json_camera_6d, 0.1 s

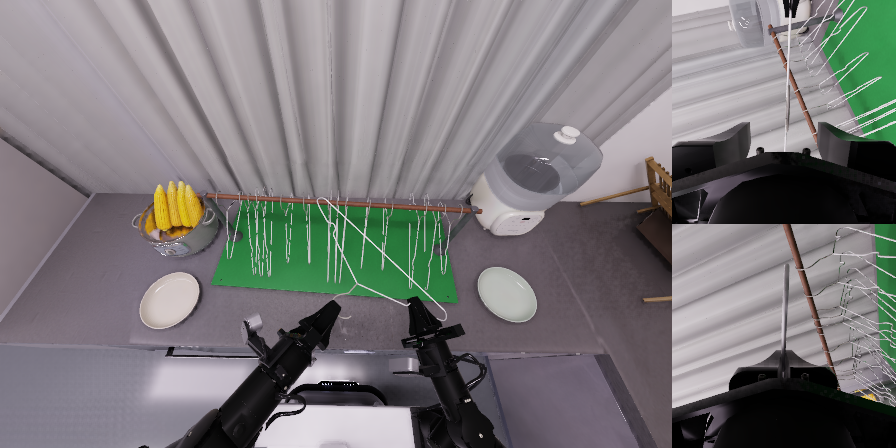R 173 175 507, -26 -84 47, -36 54 76, 2. L -17 163 415, 59 -50 63, -35 55 76, 60. Camera 865, 0 -53 -85
{"right": {"position": [0.173, 0.175, 0.507], "rotation": [0.894, -0.029, 0.447, -0.362, 0.539, 0.760], "gripper": 0.002}, "left": {"position": [-0.017, 0.163, 0.415], "rotation": [0.727, 0.669, -0.155, -0.348, 0.553, 0.757], "gripper": 0.060}}

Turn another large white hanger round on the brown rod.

{"right": {"position": [0.173, 0.175, 0.507], "rotation": [0.894, -0.029, 0.447, -0.362, 0.539, 0.760], "gripper": 0.000}, "left": {"position": [-0.004, 0.158, 0.432], "rotation": [0.721, 0.679, -0.141, -0.366, 0.545, 0.755], "gripper": 0.060}}
